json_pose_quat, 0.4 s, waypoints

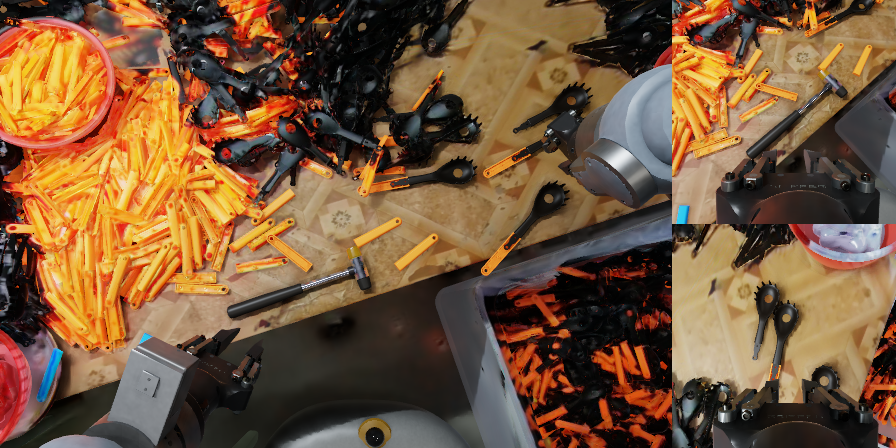R 609 -203 99, 23 -13 -97, -75 -65 -9, 24. L 371 188 121, 33 -21 -92, -39 -92 7, 30. Camera 407 82 736, 17 0 -99, 1 -100 0
{"right": {"position": [0.609, -0.203, 0.099], "rotation": [0.009, 0.900, -0.416, 0.132], "gripper": 0.024}, "left": {"position": [0.371, 0.188, 0.121], "rotation": [0.072, 0.962, -0.187, 0.185], "gripper": 0.030}}

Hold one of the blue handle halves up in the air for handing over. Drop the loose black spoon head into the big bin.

{"right": {"position": [0.679, -0.211, 0.061], "rotation": [0.051, 0.859, -0.502, 0.092], "gripper": 0.022}, "left": {"position": [0.332, 0.281, 0.079], "rotation": [0.038, 0.972, -0.217, 0.085]}}
